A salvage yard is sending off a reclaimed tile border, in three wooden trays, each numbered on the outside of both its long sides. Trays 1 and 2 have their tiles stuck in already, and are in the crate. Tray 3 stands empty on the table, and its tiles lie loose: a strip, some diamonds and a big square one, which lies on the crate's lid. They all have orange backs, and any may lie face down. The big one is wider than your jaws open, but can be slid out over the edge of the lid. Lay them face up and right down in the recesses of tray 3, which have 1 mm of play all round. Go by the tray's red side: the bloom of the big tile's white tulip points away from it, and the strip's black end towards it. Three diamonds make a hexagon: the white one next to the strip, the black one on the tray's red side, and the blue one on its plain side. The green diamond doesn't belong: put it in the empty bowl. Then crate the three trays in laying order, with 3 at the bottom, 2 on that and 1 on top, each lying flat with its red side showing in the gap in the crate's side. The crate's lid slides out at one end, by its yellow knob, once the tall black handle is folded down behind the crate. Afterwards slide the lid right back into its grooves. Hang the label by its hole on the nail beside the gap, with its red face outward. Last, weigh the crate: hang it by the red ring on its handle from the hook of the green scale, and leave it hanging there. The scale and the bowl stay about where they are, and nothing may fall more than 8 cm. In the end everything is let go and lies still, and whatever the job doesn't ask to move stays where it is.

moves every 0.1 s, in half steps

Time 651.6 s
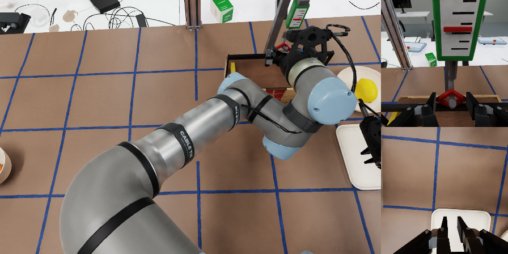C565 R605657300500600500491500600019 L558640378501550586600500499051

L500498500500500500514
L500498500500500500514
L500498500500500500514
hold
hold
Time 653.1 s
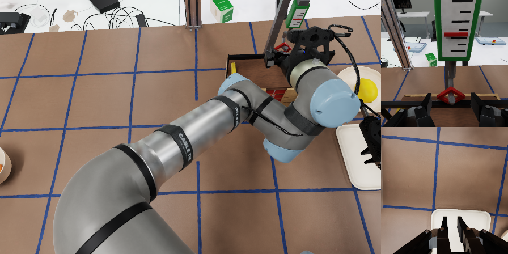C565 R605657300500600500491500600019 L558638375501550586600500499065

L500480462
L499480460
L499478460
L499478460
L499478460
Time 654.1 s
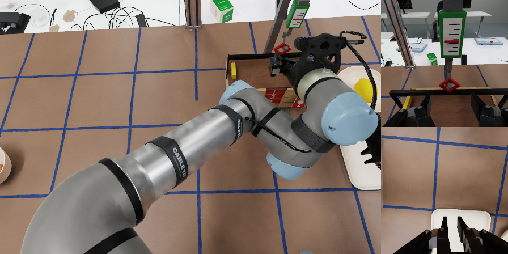C565 R605657300500600500491500600019 L558631364501550586600500499065

L499478460
L499478457
L498476455
L499478460
L500484470
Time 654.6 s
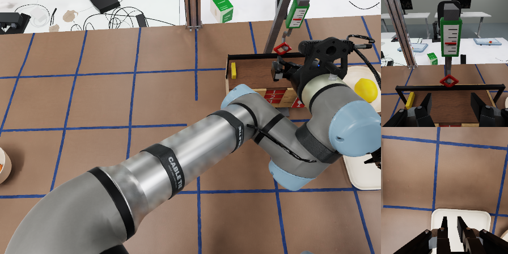C565 R605657300500600500491500600019 L558628358501550586600500499065

L498490480
L499496489
L499498494
L500500496
hold
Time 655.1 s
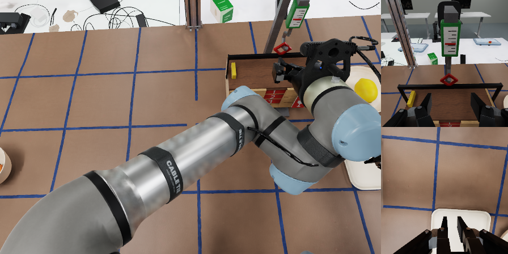C565 R605657300500600500491500600019 L558627356501550586600500499065

hold
hold
hold
hold
hold
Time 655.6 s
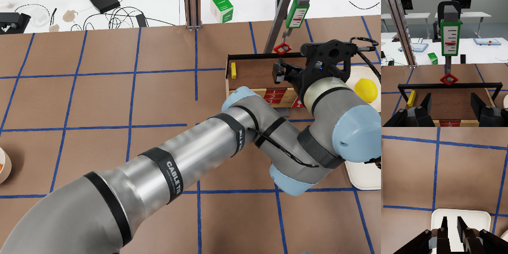C565 R605657300500600500491500600019 L558627356500550586600500499065

hold
hold
hold
hold
hold
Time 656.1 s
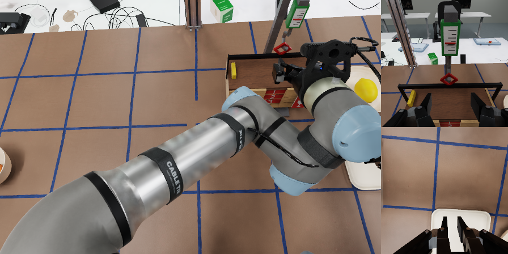C565 R605657300500600500491500600019 L558627356500550586600500499065

done
